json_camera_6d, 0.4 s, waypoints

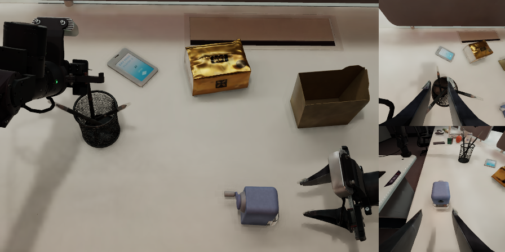R 219 132 814, -90 22 37, 2 -84 53, 55. L -213 -99 836, 21 -21 95, 98 9 -20, 34. Camera 866, 3 -50 -87
{"right": {"position": [0.219, 0.132, 0.814], "rotation": [-0.431, -0.489, -0.758, 0.019, -0.845, 0.535], "gripper": 0.055}, "left": {"position": [-0.213, -0.099, 0.836], "rotation": [0.042, -0.974, -0.224, 0.976, 0.088, -0.200], "gripper": 0.034}}

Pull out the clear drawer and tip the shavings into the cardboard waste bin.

{"right": {"position": [0.217, 0.157, 0.868], "rotation": [-0.373, -0.481, -0.794, 0.014, -0.858, 0.513], "gripper": 0.070}, "left": {"position": [-0.133, -0.028, 0.803], "rotation": [0.304, -0.885, -0.353, 0.803, 0.438, -0.405], "gripper": 0.034}}
